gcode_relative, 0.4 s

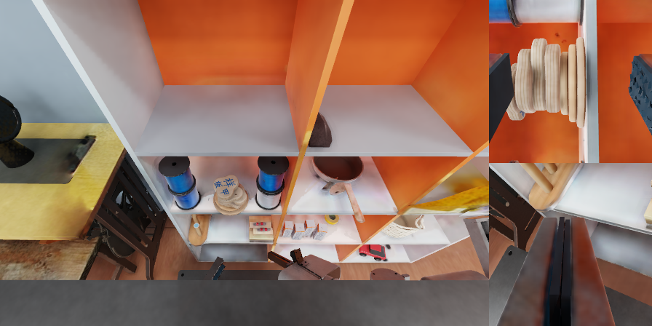R 261 -85 -45, 53 64 -55, 45 -76 -46, 0. L 218 74 18, 87 -49 0, 0 1 -100, 52. Base. Camera 62 0 660, 64 0 -77, 0 -100 0

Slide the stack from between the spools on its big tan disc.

T2 G91 G1 X0.0 Y0.0 Z0.0 A0.0 B0.0 C0.0 S50.9
M100 (base) 19.9 -3.0 -0.1
